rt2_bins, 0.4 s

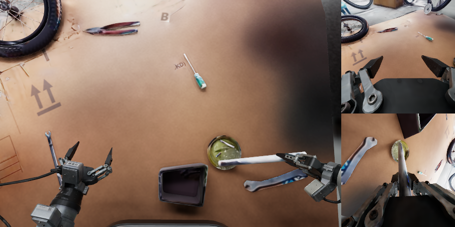R 274 -360 197, 27 46 -84, 46 71 54, 23. L 312 216 228, 82 -14 -55, -17 -99 -1, 101. Camera 294 -9 842, 18 0 -98, 0 -100 0

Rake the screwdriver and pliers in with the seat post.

0 164 138 172 145 120 131 255 145 125 129 112 107 52 41
